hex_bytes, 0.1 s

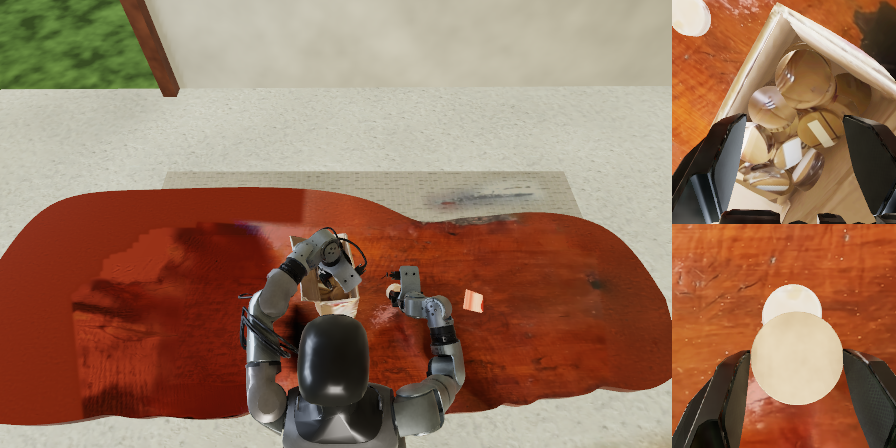R 167 1037 467, -8 82 56, 100 9 0, 49. L -7 939 468, 18 98 -6, -79 11 -60, 56. Camera 1117, -1 82 57, 100 2 0

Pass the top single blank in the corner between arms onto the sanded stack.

80081580E7BB7EF7DA7957F980F8057E77E481653F
